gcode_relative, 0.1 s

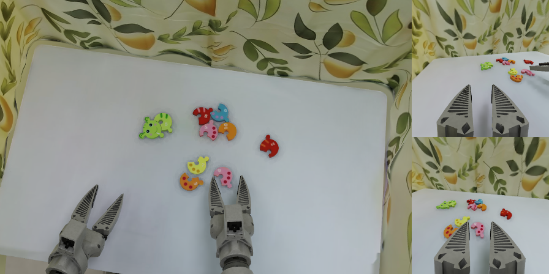R 445 -95 61, 84 13 -53, 15 -99 0, 63. L 377 203 72, 85 -20 -49, -23 -97 0, 60. Camera 227 -64 1247, 27 3 -96, 11 -99 0

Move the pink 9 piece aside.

T1 G91 G1 X1.1 Y1.1 Z-1.1 A0.0 B0.0 C0.0 S64.3
T2 G91 G1 X-0.7 Y1.7 Z0.0 A0.0 B0.0 C0.2 S61.5
